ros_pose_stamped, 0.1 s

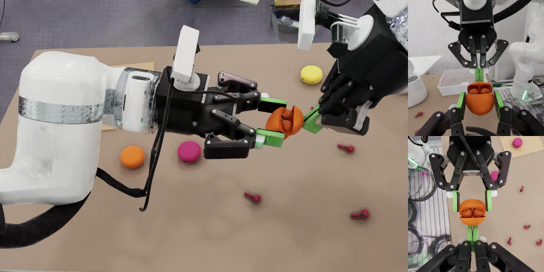R 347 -73 264, 4 50 -87, 100 -10 -1, 3. L 352 -27 256, -10 -99 -13, -99 10 1, 49. Camera -12 18 694, 61 10 -78, 7 -99 -8
right_pose: {position: {x: 0.3471, y: -0.0727, z: 0.2636}, orientation: {x: -0.716, y: -0.649, z: -0.188, w: 0.176}}
right_gripper: {position: 0.0033}
left_pose: {position: {x: 0.3518, y: -0.0271, z: 0.2559}, orientation: {x: 0.505, y: -0.555, z: 0.441, w: 0.492}}
left_gripper: {position: 0.0491}

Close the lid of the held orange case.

right_pose: {position: {x: 0.3471, y: -0.0699, z: 0.2716}, orientation: {x: -0.717, y: -0.648, z: -0.187, w: 0.174}}
right_gripper: {position: 0.0039}
left_pose: {position: {x: 0.3519, y: -0.0273, z: 0.2559}, orientation: {x: 0.506, y: -0.555, z: 0.441, w: 0.492}}
left_gripper: {position: 0.0090}
